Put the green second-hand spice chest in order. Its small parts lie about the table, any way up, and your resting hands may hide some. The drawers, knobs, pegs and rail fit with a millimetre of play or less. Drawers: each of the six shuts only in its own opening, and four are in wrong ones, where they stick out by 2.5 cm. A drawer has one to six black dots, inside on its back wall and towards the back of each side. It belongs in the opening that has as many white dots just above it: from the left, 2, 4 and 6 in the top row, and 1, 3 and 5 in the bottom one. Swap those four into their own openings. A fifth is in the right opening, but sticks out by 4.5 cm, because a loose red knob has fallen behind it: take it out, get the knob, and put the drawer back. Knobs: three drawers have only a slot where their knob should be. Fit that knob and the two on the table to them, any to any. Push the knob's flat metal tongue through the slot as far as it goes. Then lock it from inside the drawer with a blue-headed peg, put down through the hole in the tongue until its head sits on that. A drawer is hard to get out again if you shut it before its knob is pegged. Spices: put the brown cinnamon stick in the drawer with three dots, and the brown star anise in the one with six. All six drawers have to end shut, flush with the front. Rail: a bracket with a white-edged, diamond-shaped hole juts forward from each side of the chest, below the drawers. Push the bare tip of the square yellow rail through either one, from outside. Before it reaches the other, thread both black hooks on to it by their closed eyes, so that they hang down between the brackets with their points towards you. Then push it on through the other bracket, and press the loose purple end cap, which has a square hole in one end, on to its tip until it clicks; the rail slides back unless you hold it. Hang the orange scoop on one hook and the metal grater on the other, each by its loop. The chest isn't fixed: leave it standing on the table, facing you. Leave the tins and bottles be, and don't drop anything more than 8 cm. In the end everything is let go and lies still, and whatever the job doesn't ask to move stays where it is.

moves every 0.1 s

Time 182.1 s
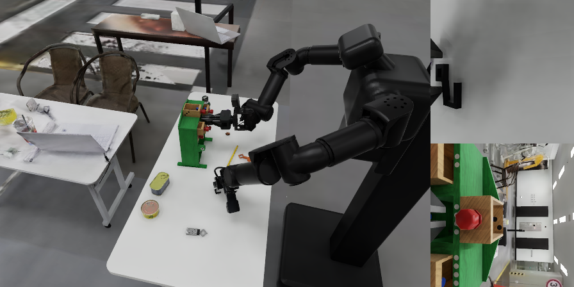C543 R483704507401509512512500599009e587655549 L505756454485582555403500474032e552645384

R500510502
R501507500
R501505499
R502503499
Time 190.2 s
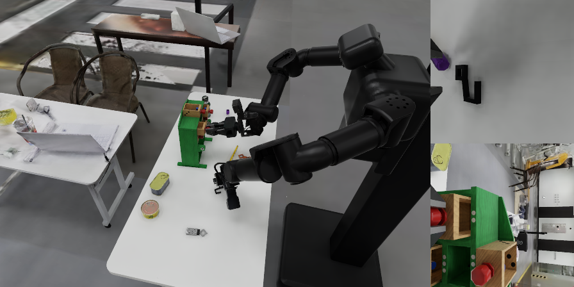C543 R489704490404524512512500599020e586655547 L505750454485582555403500474032e552640381

R510500497
R506500498
R506500498
R507499498
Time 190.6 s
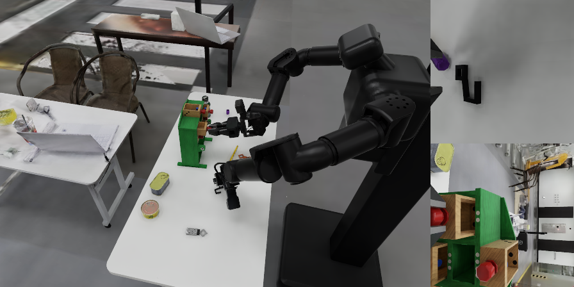C543 R492704490404524512512500599020e587656548 L505750454485582555403500474032e552640381

R508500497
R508499497e505505504
R506499498e505506504
R503500499
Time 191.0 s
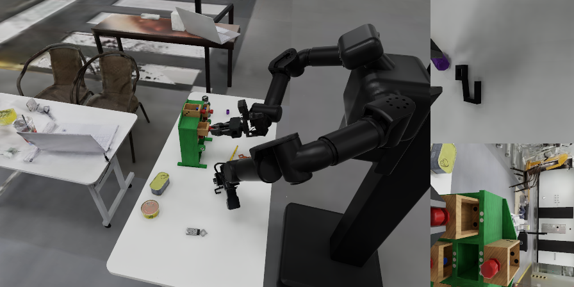C543 R494704489404524512512500599020e588657549 L505750454485582555403500474032e552640381

hold
hold
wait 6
R501500499500500500490
R502500499
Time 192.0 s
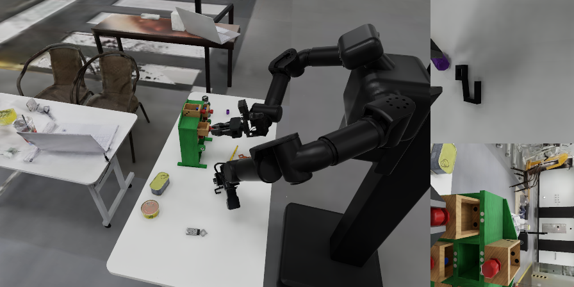C543 R495704489404524512512500599020e588657549 L505750454485582555403500474032e552640381

R510500498
R519500497
R523500497
R522501497
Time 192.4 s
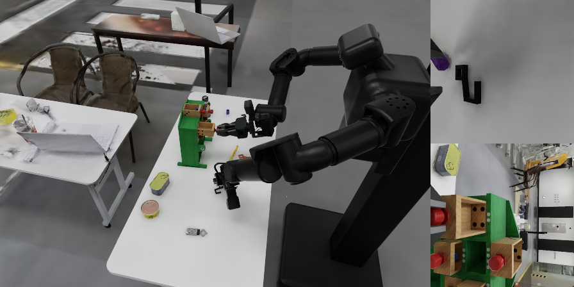C543 R502704488404524512512500599020e590657552 L505750454485582555403500474032e552640381

R516501511
R511501524500501499490e516502522
R506501529e517502523
R502501523
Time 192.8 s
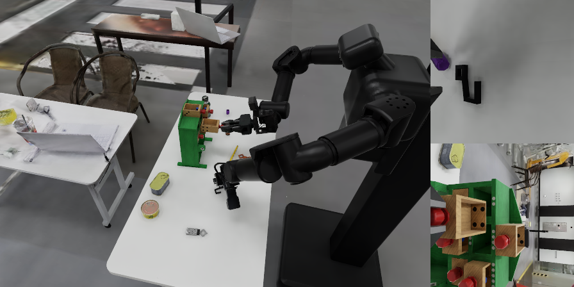C543 R506704495404525512513500599020e594658558 L505750454485582555403500474032e552640381

R499501518
R498499515
R498498512
R498499510
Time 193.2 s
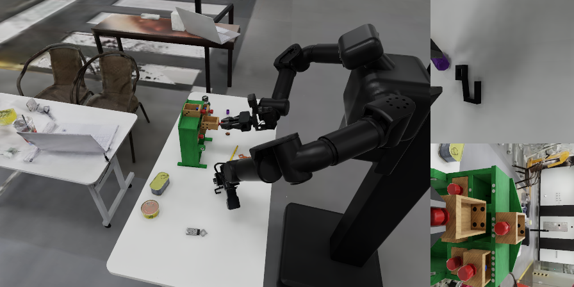C543 R505704501404525512513500599020e597657561 L505750454485582555403500474032e552640381

R498499510
R498500509
R498499509
R499499508
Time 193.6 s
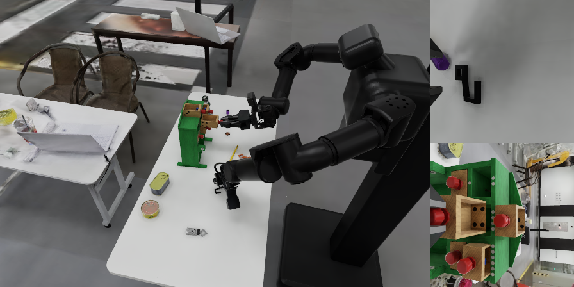C543 R505704504404525512513500599020e598656563 L505750454485582555403500474032e552640381

R499499506
R499499502
hold
hold
R498500502499499502490
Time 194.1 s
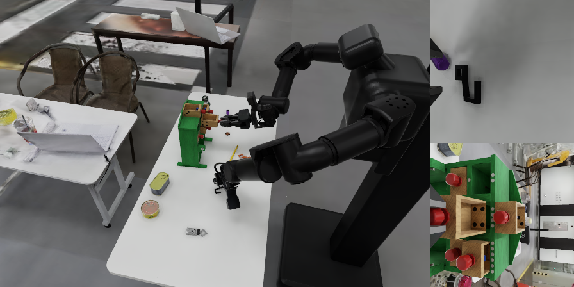C543 R505704504404525512512500599020e598656563 L505750454485582555403500474032e552640381

R497501502499498504490
R496503504
R494503503
R494500501
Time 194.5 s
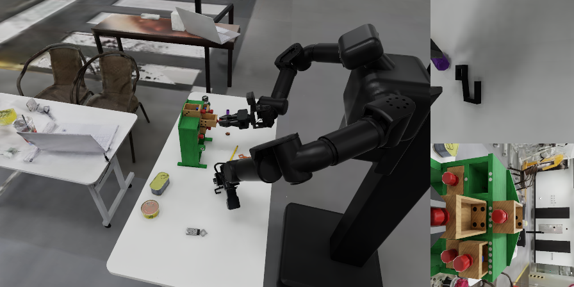C543 R503705505403522510511501599020e599657563 L505750454485582555403500474032e552640381

R497500500
hold
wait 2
R498500501
R497501501
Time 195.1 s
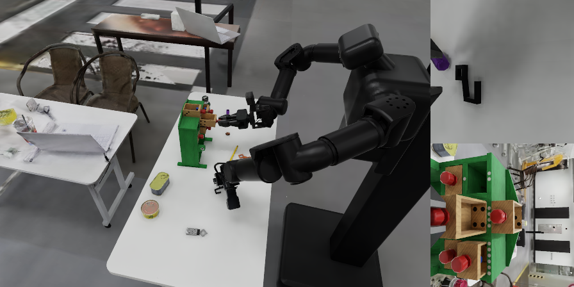C543 R502705505403522511511501599020e598657563 L505750454485582555403500474032e552640381

R497501501
R497501501
R495501501
R494501501
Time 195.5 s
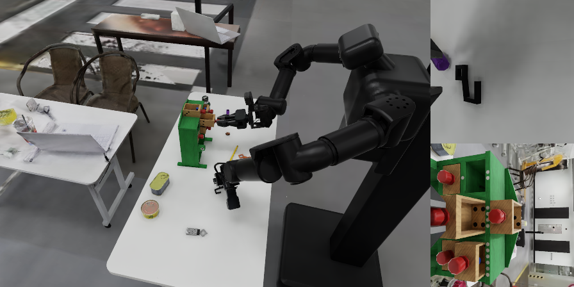C543 R501705505403522510511501599020e598657562 L505750454485582555403500474032e552640381

R496501501
hold
hold
hold
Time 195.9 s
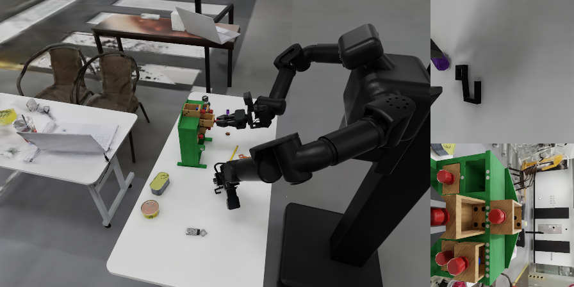C543 R500705505403522510511501599020e598657562 L505750454485582555403500474032e552640381

R498500501500501500509
R496499501
R495499500
R495498500
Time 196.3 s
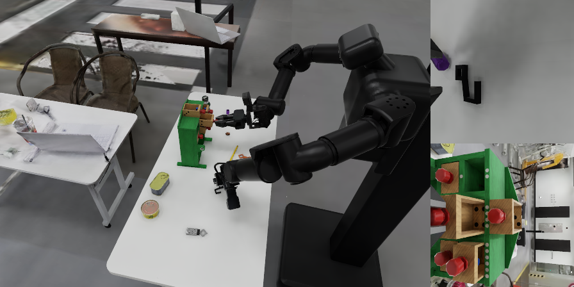C543 R499705506403522511512501599020e597657561 L505750454485582555403500474032e552640381

R488498501
R481498503
R477498504
R478498504
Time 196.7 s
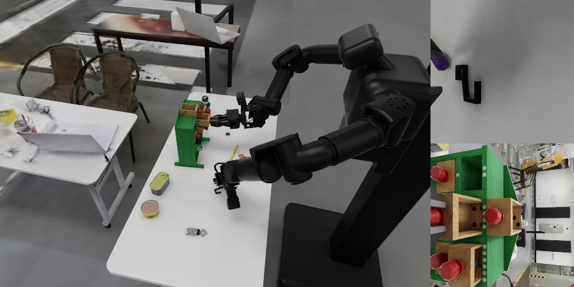C543 R492705506403522511511501599020e595657559 L505750454485582555403500474032e552640381

R486498503
R488497502
R487498502
R486498503
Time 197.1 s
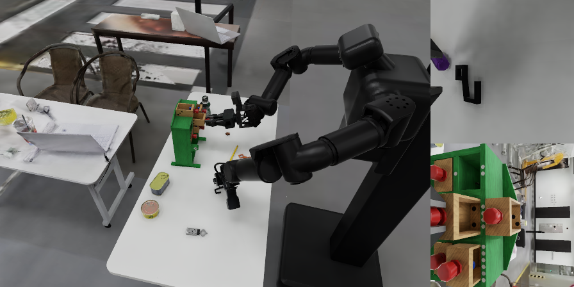C543 R488705507403522511511501599020e594657557 L505750454485582555403500474032e552640381

R491498502
R493498501
R493499501
R493499502
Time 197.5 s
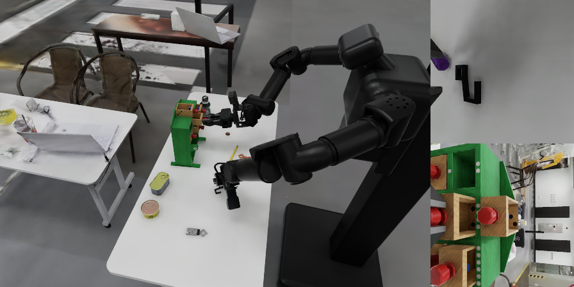C543 R484705507403522511511501599020e592657555 L505750454485582555403500474032e552640381

R496499501500500500514
R499499501500500500510
R500499500500500500507
hold
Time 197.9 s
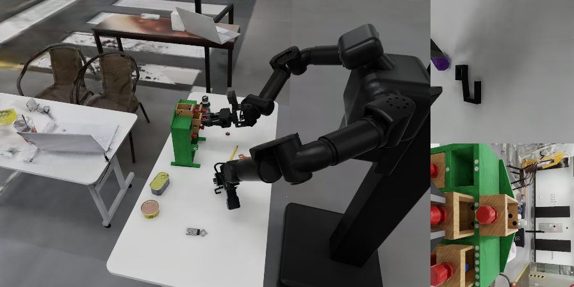C543 R483705508403522511512501599030e592657555 L505750454485582555403500474032e552640381

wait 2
R497499500
R494499500
R493499501
R496500500e501504498
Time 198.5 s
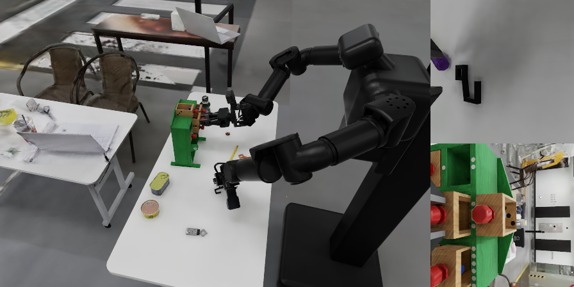C543 R481704508403522511512501599030e592657554 L505750454485582555403500474032e552640381

Re502505500
hold
R501502501
hold
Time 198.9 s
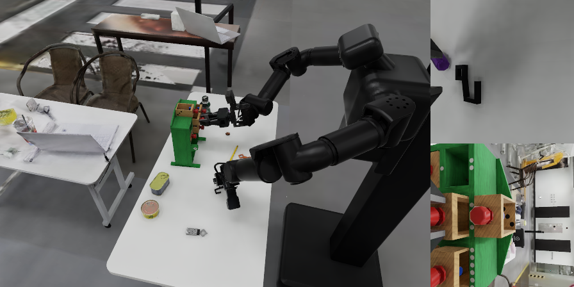C543 R481704508403522511512501599030e592658554 L505750454485582555403500474032e552640381

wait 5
R500500499
R501500499
R501500499500500500495
R501500499500500500495
R501500499500500500495
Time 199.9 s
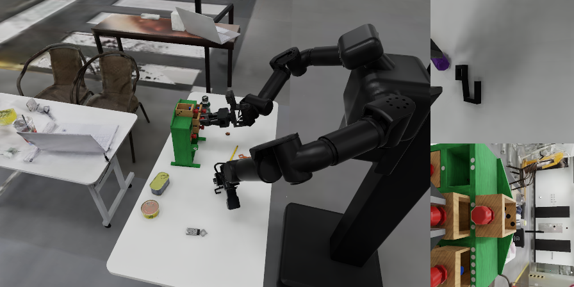C543 R481705508403522511512501599026e592658554 L505750454485582555403500474032e552640381

R501500500500500500495
R500500500500500500495
R500500500500500500495
R500500500500500500495
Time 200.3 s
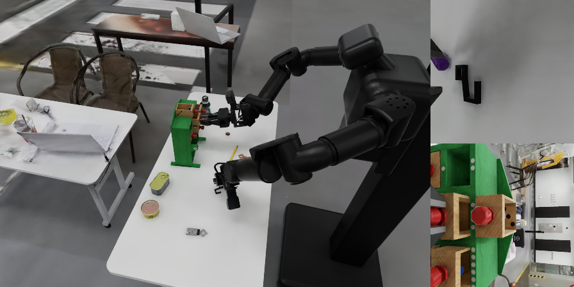C543 R481705508403522511512501599021e592658554 L505750454485582555403500474032e552640381

R500500500500500500495
R500500500500500500495
R500500500500500500495
R500500500500500500509
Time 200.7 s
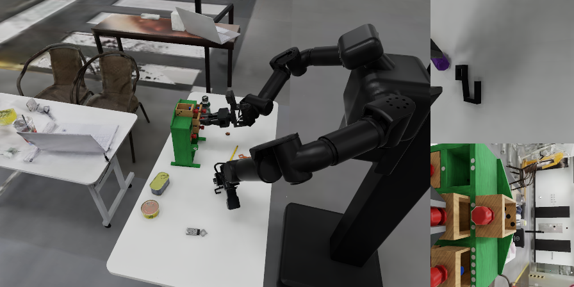C543 R481705508403522511512501599020e592658554 L505750454485582555403500474032e552640381

R498499500
R495499500
R490499501
R487499501
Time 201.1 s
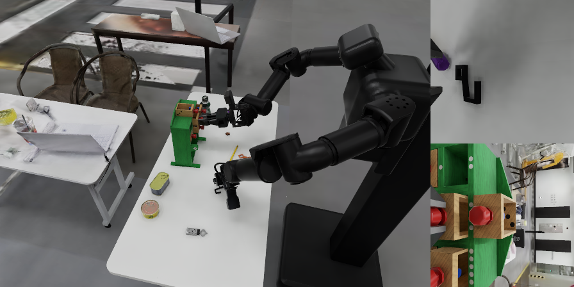C543 R479705508403522511511501599020e592658553 L505750454485582555403500474032e552640381

R487498501
R490498501
R491498501
R492499501
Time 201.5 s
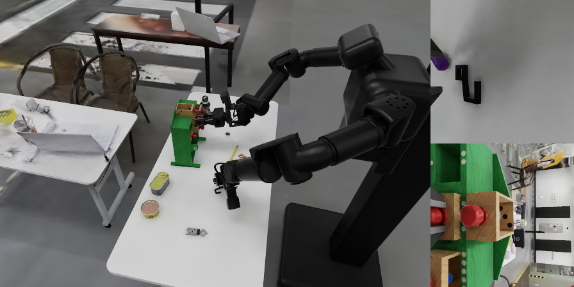C543 R476705508403522511511501599020e590659551 L505750454485582555403500474032e552640381

R495498500500500500514
R498498500500500500510
R499498500500500501507
hold
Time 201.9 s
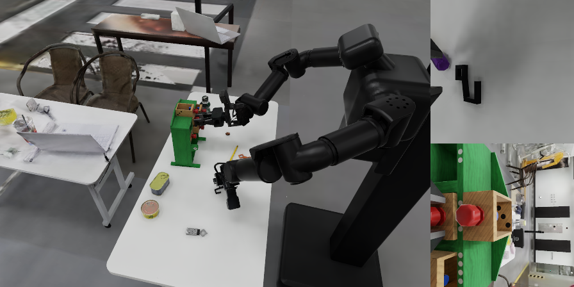C543 R475704508403522511512501599030e590659550 L505750454485582555403500474032e552640381

hold
hold
R497500500
R494500500
R494500501
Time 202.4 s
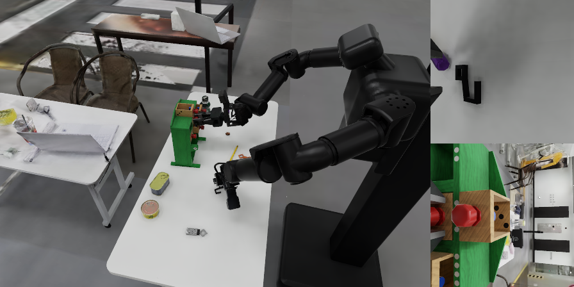C543 R473704508403521511511501599030e589659550 L505750454485582555403500474032e552640381

R497500500
hold
hold
hold
R513500499
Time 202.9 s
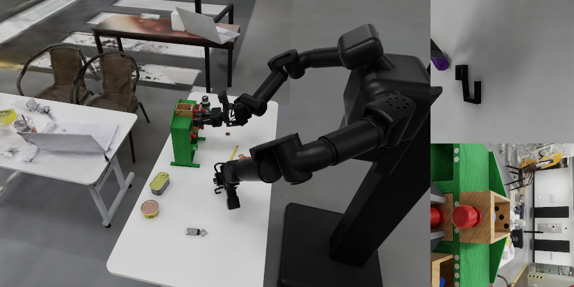C543 R474704508403521511512501599030e590659550 L505750454485582555403500474032e552640381

R527500497
R535506501
R535512507500499498500
R528514509
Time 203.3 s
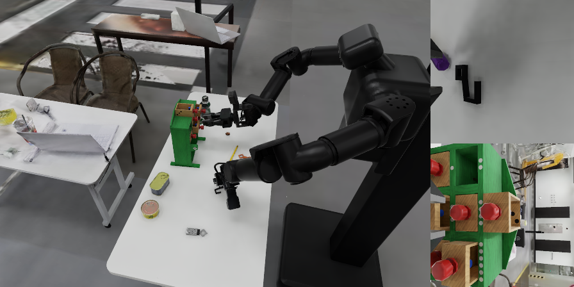C543 R486706509403522511511501599030e594659557 L505750454485582555403500474032e552640381

R519517516
R513523522500500499500
R511525523
R506525524e514513505
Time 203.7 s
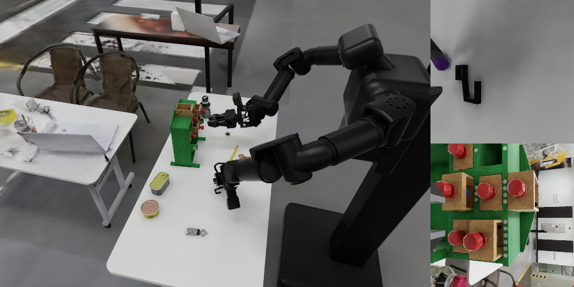C543 R490714516403523510511501599030e599661560 L505750454485582555403500474032e552640381

R502524524501501499500e512514502
R501525526
R501515515500500498500
R500511512
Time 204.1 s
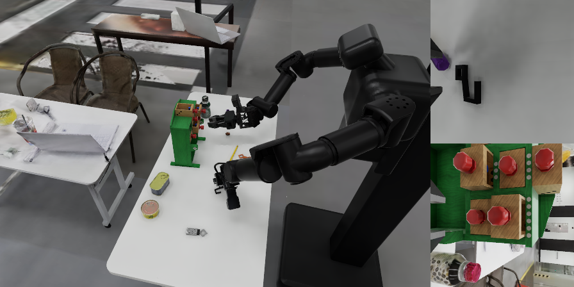C543 R490721523404525511511500599030e602665561 L505750454485582555403500474032e552640381

R498509511
R498511512
R499509509
R500507507
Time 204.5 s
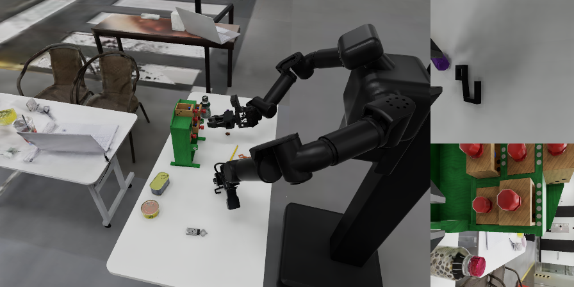C543 R489724528404525511511500599030e602666560 L505750454485582555403500474032e552640381

R500506506
R499506505
R499506505
R499505505
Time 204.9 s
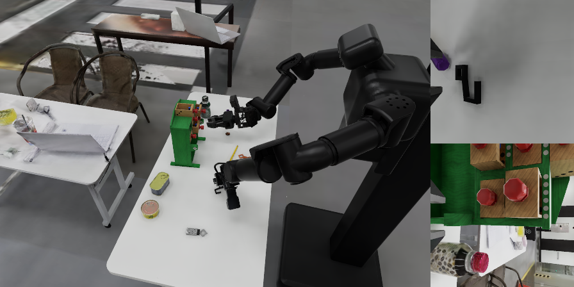C543 R489727530404525511511500599030e603667560 L505750454485582555403500474032e552640381

R500504503
R500502501
hold
hold
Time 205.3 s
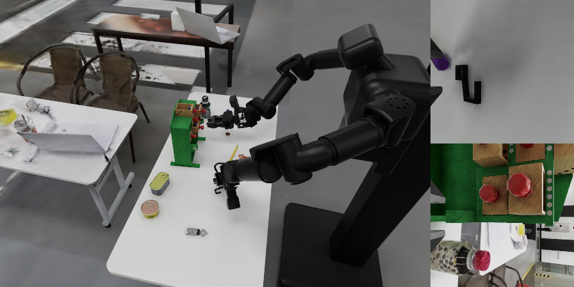C543 R488727531404525511511500599030e603668559 L505750454485582555403500474032e552640381

hold
R493500500
R486500501
R483499502
R485499502
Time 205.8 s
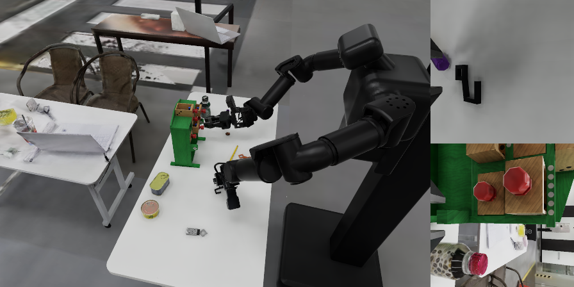C543 R484728531404525511511500599030e601668556 L505750454485582555403500474032e552640381

R488498501
R493498500
R494498501
R493499502
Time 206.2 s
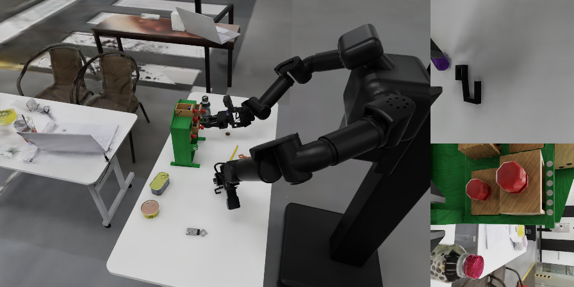C543 R481728532404525511511500599030e599669554 L505750454485582555403500474032e552640381

R491499501
R491499500
R492498501
R495498501500500499470
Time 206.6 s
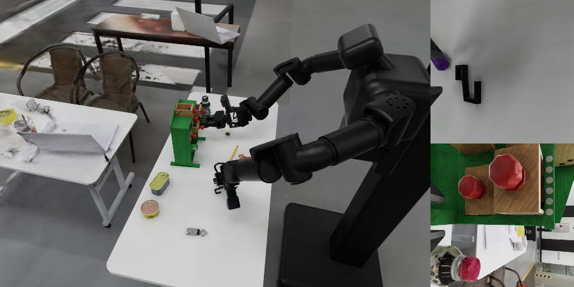C543 R478728532404526511511500599025e598669552 L505750454485582555403500474032e552640381

R498499501501500499470
R499498500500500500481
R499498500500500501485
R499498500500500501485
R499498500500500500485
hold
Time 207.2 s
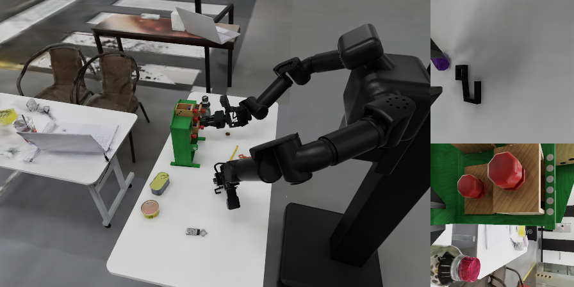C543 R478728532404526511511500599016e598669552 L505750454485582555403500474032e552640381

hold
hold
hold
R503499499
R507499498500501501490
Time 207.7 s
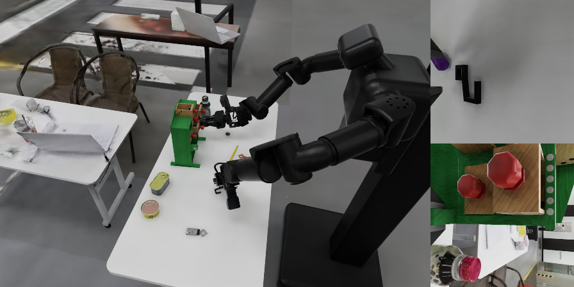C543 R478728532404526511512500599016e598669552 L505750454485582555403500474032e552640381

R509499497500502501490
R510499496
R510499496
R509499496500501500490
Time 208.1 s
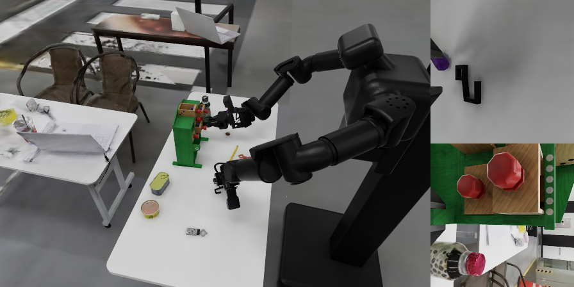C543 R482728531405526514514500599016e599668554 L505750454485582555403500474032e552640381

R509499495
R509499495
R510499495500501501490
R510499495
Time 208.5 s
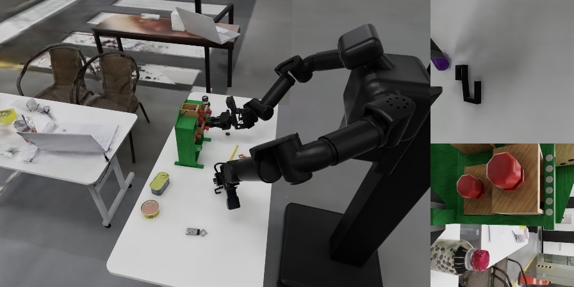C543 R486728531405526517517500599016e600668556 L505750454485582555403500474032e552640381

R509500495500501500490
R509500494
R506500495
R506500496
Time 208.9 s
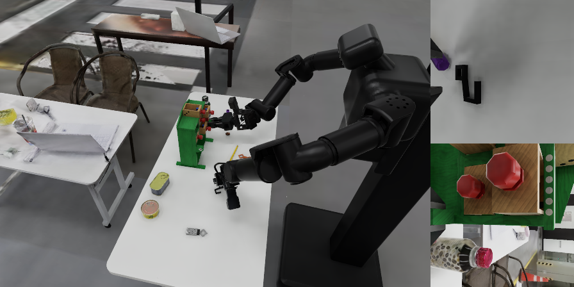C543 R488728530405527518519500598016e601668557 L505750454485582555403500474032e552640381

R507500495500500501490
R507500495
R507500495500500500490
R507500495
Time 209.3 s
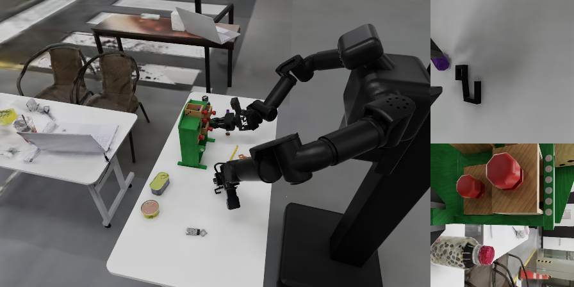C543 R491728529405526519520500598016e602668558 L505750454485582555403500474032e552640381

R506500495500500500490
R504500496500500500514
R502500496500500501513
R501500497500499500511
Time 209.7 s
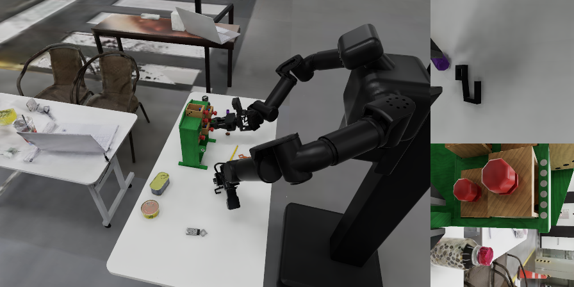C543 R492726528405525519520500598026e602668558 L505750454485582555403500474032e552640381

R502503499
R502503500
R502504501
R501503500
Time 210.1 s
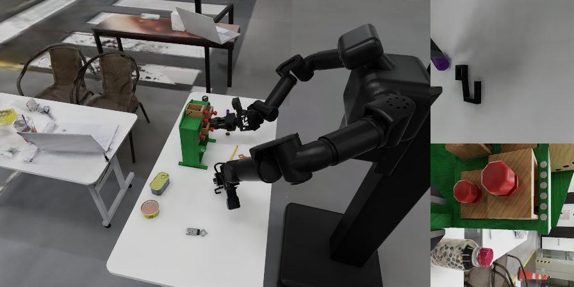C543 R492727528405526519520500598027e602668558 L505750454485582555403500474032e552640381

R501503500
R501502501
hold
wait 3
R511500497
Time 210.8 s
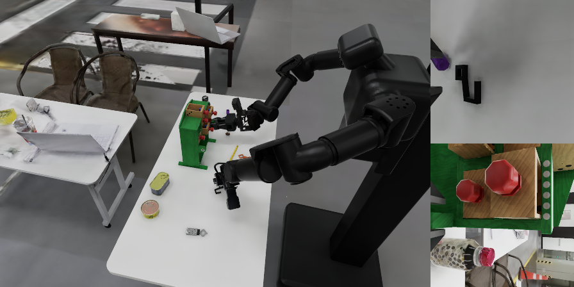C543 R492727528405526519520500598027e602668558 L505750454485582555403500474032e552640381

R522500495
R528501493
R528501494
R523487491500500500505
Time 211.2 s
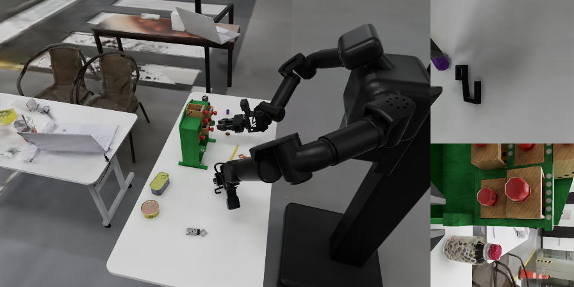C543 R503727525406526519520499598028e606667563 L505750454485582555403500474032e552640381

R517473489500500500505
R505460487
R497456489e501486511
R493455490499501502500e499487508
